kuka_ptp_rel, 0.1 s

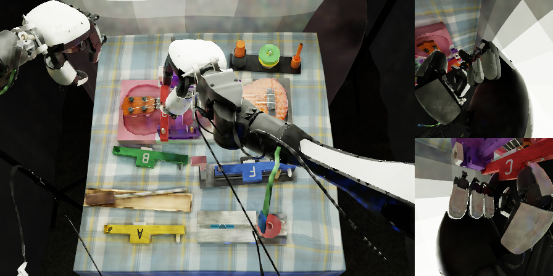R joints -13 -94 81 108 36 -136, 520 91 107, -8 81 -58, -99 -1 12, 35, tips 41 105 71, 45 48 83, 26 79 3, 39 82 -12, 57 74 -22. L joints 16 -65 105 98 -31 -44, 569 244 123, -21 -45 -87, 91 -42 0, 25, tips 23 -99 80, 24 -51 84, 19 -76 14, 35 -76 4, 52 -75 -7. Camera 151 -9 869, 34 3 -94, 1 -100 -3

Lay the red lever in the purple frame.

R: PTP_REL {A1 -0.42, A2 -0.22, A3 0.44, A4 -0.45, A5 -0.33, A6 0.46}
R: GRIP(0.0)
L: GRIP(31.4)
